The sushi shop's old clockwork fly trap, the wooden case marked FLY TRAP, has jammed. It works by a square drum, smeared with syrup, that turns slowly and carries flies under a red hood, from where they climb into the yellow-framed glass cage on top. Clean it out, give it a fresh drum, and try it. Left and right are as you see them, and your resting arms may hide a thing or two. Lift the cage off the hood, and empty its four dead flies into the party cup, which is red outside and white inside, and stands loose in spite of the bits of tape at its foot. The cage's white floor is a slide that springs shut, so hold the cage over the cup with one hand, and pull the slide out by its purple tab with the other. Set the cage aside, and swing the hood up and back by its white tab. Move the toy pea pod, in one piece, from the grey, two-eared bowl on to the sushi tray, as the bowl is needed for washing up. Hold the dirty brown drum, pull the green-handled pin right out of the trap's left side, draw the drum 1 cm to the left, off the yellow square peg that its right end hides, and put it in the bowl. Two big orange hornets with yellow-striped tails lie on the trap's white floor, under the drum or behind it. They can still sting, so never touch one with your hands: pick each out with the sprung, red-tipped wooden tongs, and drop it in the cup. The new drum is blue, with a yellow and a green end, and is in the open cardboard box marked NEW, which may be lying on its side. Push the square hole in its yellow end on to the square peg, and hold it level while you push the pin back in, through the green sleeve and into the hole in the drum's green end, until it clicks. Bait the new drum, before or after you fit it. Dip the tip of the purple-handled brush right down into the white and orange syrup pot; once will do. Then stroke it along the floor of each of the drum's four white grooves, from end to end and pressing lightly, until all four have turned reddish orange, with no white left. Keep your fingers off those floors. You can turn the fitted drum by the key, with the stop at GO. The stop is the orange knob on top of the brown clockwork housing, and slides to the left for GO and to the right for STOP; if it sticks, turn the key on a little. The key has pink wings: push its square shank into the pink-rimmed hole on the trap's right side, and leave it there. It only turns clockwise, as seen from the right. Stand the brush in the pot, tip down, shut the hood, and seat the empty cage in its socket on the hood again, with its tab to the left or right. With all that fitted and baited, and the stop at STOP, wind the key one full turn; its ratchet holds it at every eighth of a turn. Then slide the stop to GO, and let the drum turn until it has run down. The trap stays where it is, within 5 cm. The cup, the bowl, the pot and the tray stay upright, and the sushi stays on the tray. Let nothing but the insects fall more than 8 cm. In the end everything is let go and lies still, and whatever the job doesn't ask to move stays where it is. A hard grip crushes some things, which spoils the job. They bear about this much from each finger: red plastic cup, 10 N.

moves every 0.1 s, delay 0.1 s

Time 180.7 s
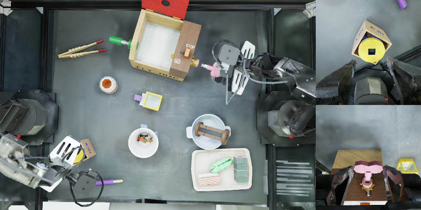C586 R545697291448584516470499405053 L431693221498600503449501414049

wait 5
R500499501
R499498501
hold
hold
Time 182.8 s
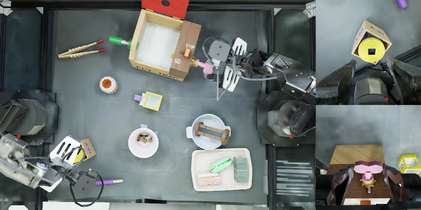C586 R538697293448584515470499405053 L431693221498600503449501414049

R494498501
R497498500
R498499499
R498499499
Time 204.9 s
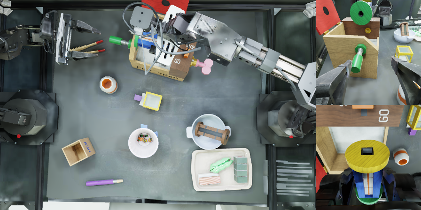C586 R494680307458590512472500404038 L453688308599510491491499400063

hold
R499503499 L500502502500501500486
R499505500 L501504503500502501486
R500507500500501499490 L501504503501503501492
R500509500 L501505503501503501500
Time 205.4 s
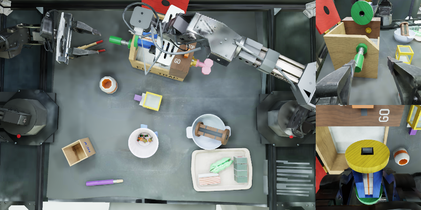C586 R494680307458590512472500404038 L453688309599510490490499401050

R500511499 L502506502500503502500
R500512499 L502504503
R500513498 L502505502500503502500
R499512499 L502506502500503502500
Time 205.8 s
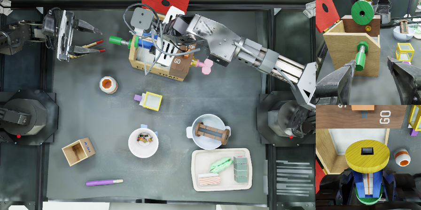C586 R494682307458590513471500404038 L454690310599511488488500401050

R499511499 L502505502500503501500
R499512499 L502505502500503501500
R499513498 L502505502500504502500
R500514498 L502507502500504502500
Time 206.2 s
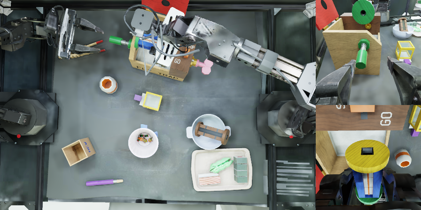C586 R494684307457590513471500404038 L454692312598513484484500401050

R499513499 L502505501500503502500
R499515499 L502505502500503501500
R498516499 L502505502500504501500
R499516498 L502504501500503501500
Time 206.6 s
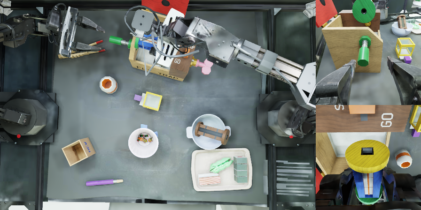C586 R494685307457589513471500404038 L454694314597514481481500402050

R499517498 L502504501500503502500
R498519498 L503505502501503502500
R498518498 L503505501500503502500
R498519498 L503505501500503502500
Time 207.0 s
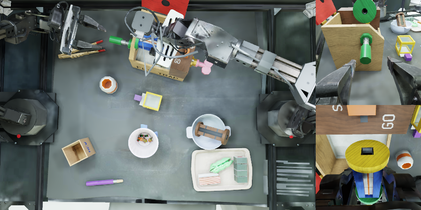C586 R494687307457589513470500404038 L455695315597515479479500402050

R498519498 L503505501500504502500
R499518498 L503505501500503501500
R499518498 L504504500500504501500
R500518497 L506504500501504502500
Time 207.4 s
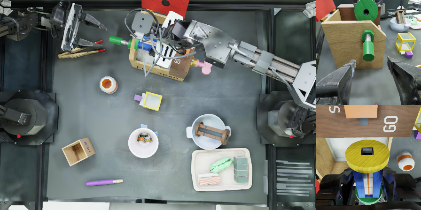C586 R494689308457589514470500405038 L455697316596517477477499403050

R499517497 L507504500501504502500
R499516497 L507504499501504501500
R499518497 L508503498500503501500
R499519497 L509501497
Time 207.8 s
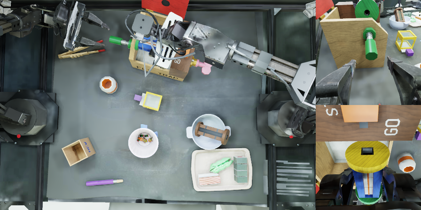C586 R494691308457589514470500405038 L456698317595518474474500403050

R499519497 L509500496
R500518497 L510500495
R500519497 L510499495
R500519497 L510499496
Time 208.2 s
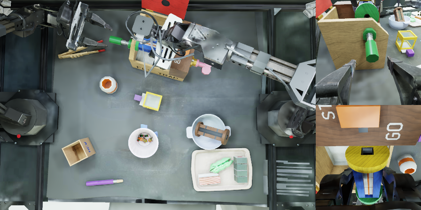C586 R494694308457589514470500405038 L459699317595518473473499404050

R500518498 L510498495
R501518498 L510498496
R501518499 L509498496
R501516499 L510498496
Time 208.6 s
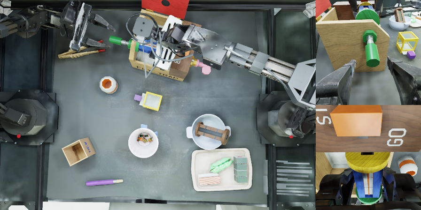C586 R494696308457589513470500404038 L461699316595518473473499404050

R501513499 L510498496
R501512499 L511498495
R501512499 L511498495
R501511498 L508498497
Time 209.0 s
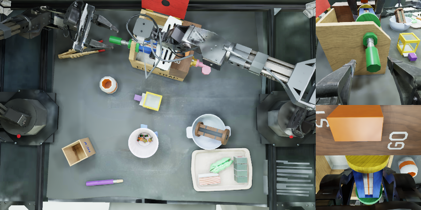C586 R494697308457589513471500404038 L464699315595519473473499404050

R501511499 L505498498
R500508499 L503498498
R500506499 L502498498
R500503499 L502498498
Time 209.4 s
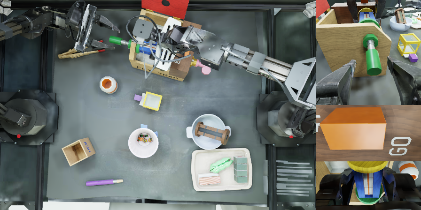C586 R494700308459590513471500404038 L465699315595519473473499404050

L502498497
L501498498
L501498499
hold
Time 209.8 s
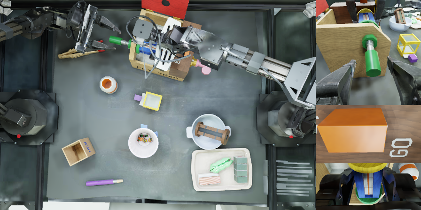C586 R494700308459590512471500404038 L466699315594519473472499404050

hold
hold
hold
L500498500
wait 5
L500500500500500500460
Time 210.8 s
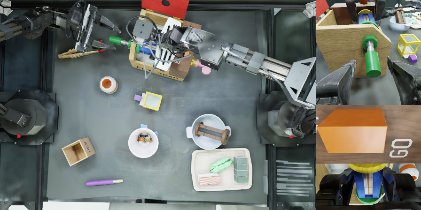C586 R494700308459590512471500404038 L466698315594519473472499404050

R499499500501500499490 L499500500500500500460
R502500499 L499500500500500500471
R503500498 L500500500500500500487
R503499497 L500500500500500500487
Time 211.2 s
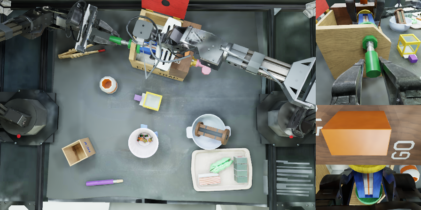C586 R495700308460591513471501404038 L466698315594519473472499404021

R502499496 L499500500500500500487
R501497497 L500500500500501502490
R501498497 L500499500501501503490
R501498497 L500498500502501504490
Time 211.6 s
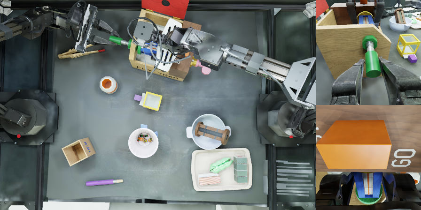C586 R495702308460591513471501404038 L465698315594520473472499404021

R501496497 L500498500502500505490
R501495497 L501498500501500505490
R501495497 L502498500502501504490
R502495497 L502498500502501503490
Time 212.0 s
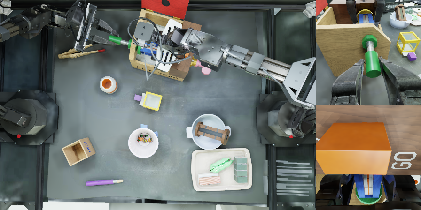C586 R495702307460591513471501404038 L465697315593525473472499404021

R501496497
R501495497
R501495497
R501496497
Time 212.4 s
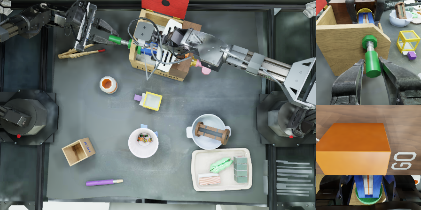C586 R495702308460590513471501404038 L465697315592527473472499404021

R501496497
R501495497
R501496497
R501496497
R501496497
R498496498
R496496499
R496496499
R496496499
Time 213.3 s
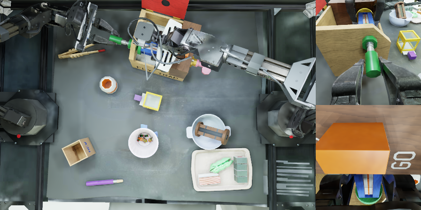C586 R495702307460591513471501404038 L466697315592527473472500404021

R496497501
R496496501
R495497501
R495497501
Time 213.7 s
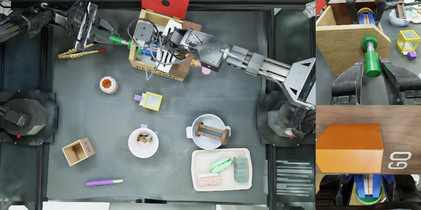C586 R495702307460591513471501404038 L466697315592527473472500404021

R496497501
R498499501
hold
hold
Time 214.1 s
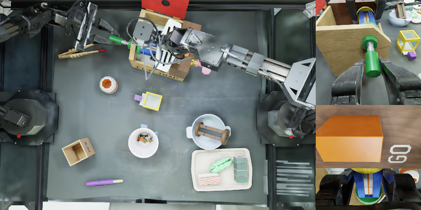C586 R495701307460591513471501404038 L466697315592527473472500404021

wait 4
R499499499
R499499498
R499499498
R501500499
hold
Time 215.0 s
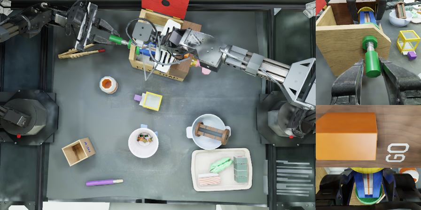C586 R494701307460591513471501404038 L466697315592527473472500404021

R502500500
R503499500
R504500499
R504499499
R504500499
R504498499
R505499499
R505498499
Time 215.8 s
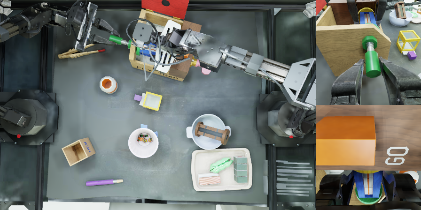C586 R495702306460591513471501404038 L466697315592527473472500404021

R504497500
R503495499
R503496500
R503496499
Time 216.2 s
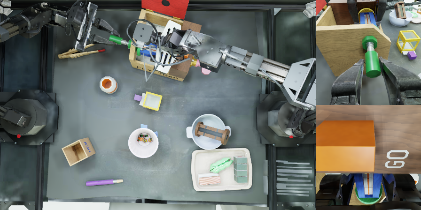C586 R495702306460591513471501404038 L466697315592527473472500404021

R502496500
R502498501
hold
hold
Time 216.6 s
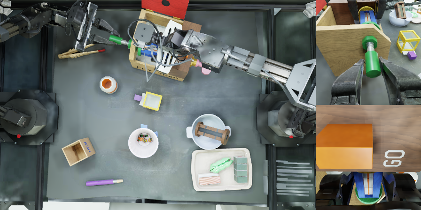C586 R495701306460591513471501404038 L466697315592527473472500404021

hold
L503500500
L506500499
L506501499
L508500498
L509500498
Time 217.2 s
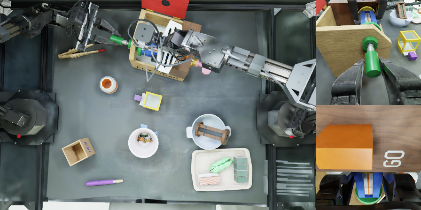C586 R495701306460591513471501404038 L467697314592528473472499404021

L509500497
L509500498
L509501498
L509500498
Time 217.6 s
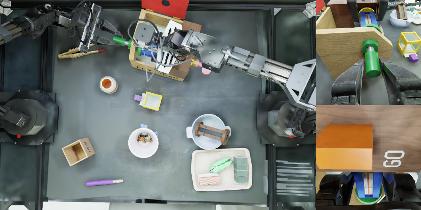C586 R495701306460591513471501404038 L469697314592528473472500404021

L510500498
L510501497
L509501498
R501499499 L508502498
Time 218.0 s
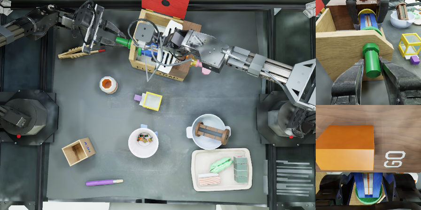C586 R496701306460591513471501404038 L471697313592528473472500404021

R502500498 L508502498
R501499498 L507502498
L506501498
L505501499
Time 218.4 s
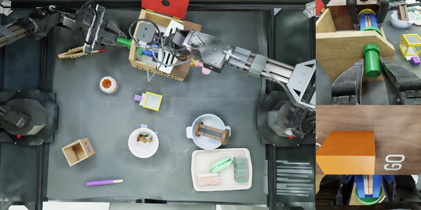C586 R496701306460591513471501404038 L472697313592528473472500404021

L505502498
L505501499
R500500500 L500500500
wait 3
R500500500500500500515 L501500500500500500515
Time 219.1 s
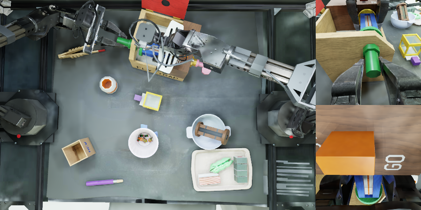C586 R496701306460591513471501404038 L472697313592528473472500404021

R500500500500500500515 L501500500500500500515
R500500500500500500512 L500500500500500500512
R501503500
R501503500 L498501501
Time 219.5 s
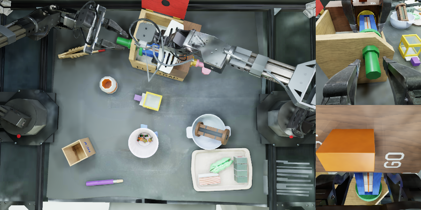C586 R496701306459590514470501404051 L472697313592527473471500404035

R501503500 L498501501
R501503500
R500503499
R500502499
R505491498 L487501504
R510481497 L475501508
R513469496 L470490500499501505500
R515463495 L472480489498503509500
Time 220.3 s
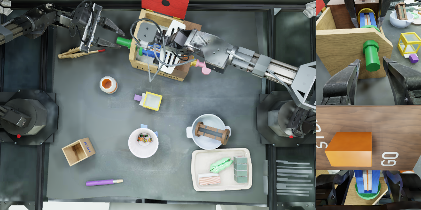C586 R498698305460591513471501404051 L468697314592528472472498404035

R518460498 L482468472498505515500
R520459499 L489465462498505519500
R525461504 L494470462500504519500
R528464507 L497476465501503517500
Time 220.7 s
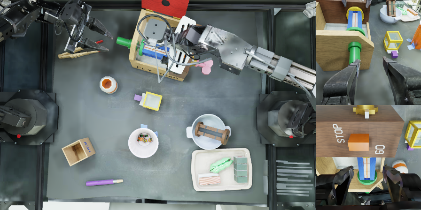C586 R505686303461591512472501404051 L461688306584543468470487405035

R528466508500501501500 L497480471502501515500
R533477508 L498480472503500514500
R538487507498501500500 L498480471504499515500
R537494507 L499481473504499513500
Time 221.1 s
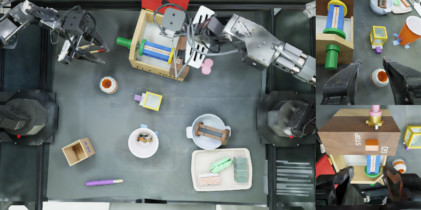C586 R515675305460591512472501404051 L459682295573559466473480406035

R532503507 L498482471505498514500
R527510505 L497483468505496515500
R520512503 L499484472506497512500
R511508503 L499486470506496510500
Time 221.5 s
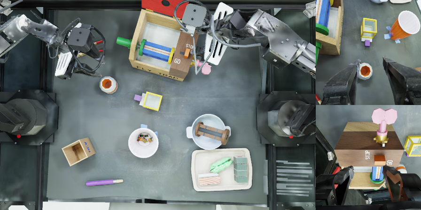C586 R526676306460591512471500404051 L457677284561573470481477404035

R504505502 L498487469506494511500
R501503502 L499487466507494510500
R501502502 L499490464508494509500
R501502502 L499491464508493507500
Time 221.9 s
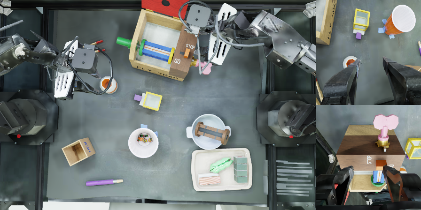C586 R528677306460591512471499404051 L456673272551583479493480402035

R501502502 L499493462507493506500
L500496475506497504500
L500500475506497502500
L499503472506494502500
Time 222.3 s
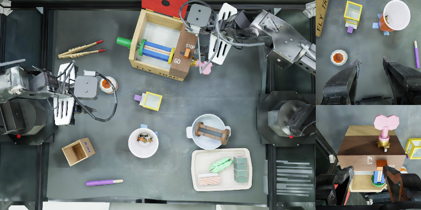C586 R528677307460591512471499404051 L454672260545588489503486401035

L499504461506495502500
L500504472505498501500
L500508475506498500500
L500511473506496499500
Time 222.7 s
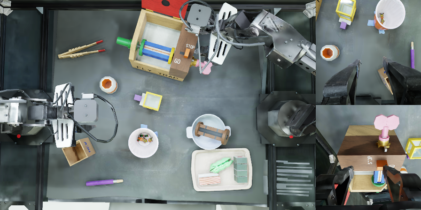C586 R528677307460591512471499404051 L453673249543590496510491401035

L499513463506497498500
L500510473506500498500
L501513475506500497500
L501517474506498496500
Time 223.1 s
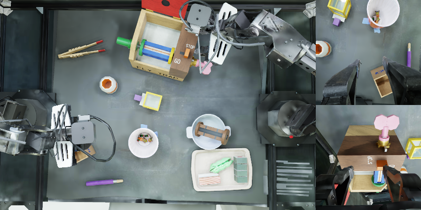C586 R528677307460591512471499404051 L452676239544590503516495401035

L500521465507499495500
L501515474506501496500
L502517475506501495500
L502521475506499494500
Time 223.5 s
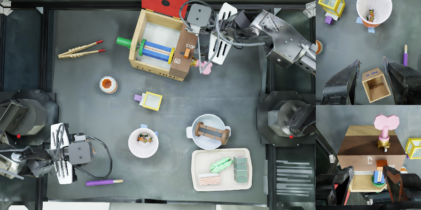C586 R528677307460591512471499404051 L451682229549587510521499402035

L500525466506501493500
L501518475506502495500
L502519476506502494500
L502523476506501493500
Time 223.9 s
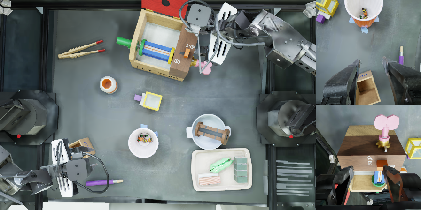C586 R528677307460591512471499404051 L451688220554583514522502403035

L500527468506503492500
L500520477505504494500
L501520478504504493500
L501525476504502492500
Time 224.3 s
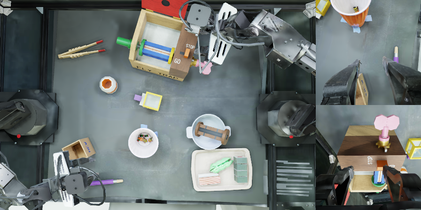C586 R528677307460591512471499404051 L450695212560578517523503403035

L499530470504503491500
L499522477504504493500
L500523479504505494500
L501524480503504494500
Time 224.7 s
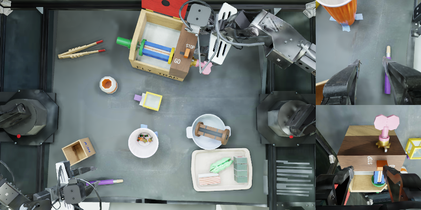C586 R528677307460591512471499404051 L450703204566573518523503403035

L499526479503504494500
L499523481503504495500
L500515487502504496500
L500512489501504497500
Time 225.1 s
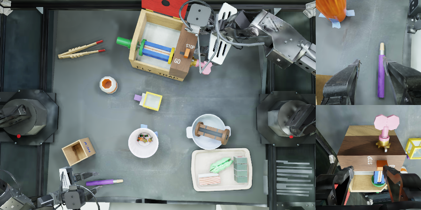C586 R528677307460591512471499404051 L450712197571568518522503402035

L500511491501503497500
L500511491502503497500
L500510492502504498500
L500508492502503498500
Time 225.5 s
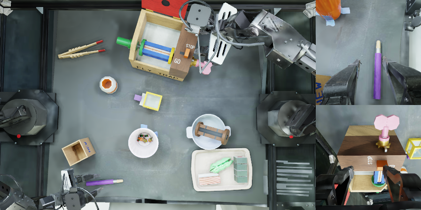C586 R528677307460591512471499404051 L450715195573566517521502402035

L500507492501503498500
L500507491501503498500
L500506490501503498500
L501503492500503498500
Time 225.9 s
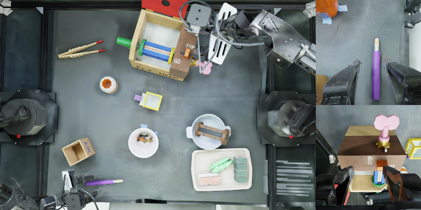C586 R528677307460591512471499404051 L450718194574566517521503402035

L501501494501503498500
L501500495501503499500
L500500496
L501499496
